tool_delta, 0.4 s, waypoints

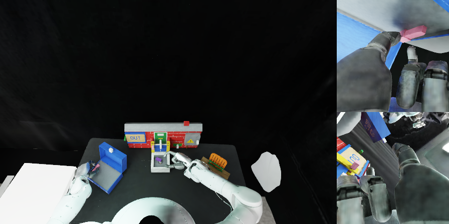R 14 1013 512, -93 36 -7, 9 3 -100, 52, tips -58 -60 201, -55 -124 201, -26 -72 102, -8 -80 92, 10 -88 83. L -467 1116 516, 24 81 53, -75 -19 63, 22, tips -43 82 191, -43 112 191, -23 77 100, -6 82 91, 13 89 80. Camera 1183, 2 73 68, 100 -3 0

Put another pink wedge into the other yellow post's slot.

R500500500500500500502t500499500i500500500 L503499512500500500499r500500500
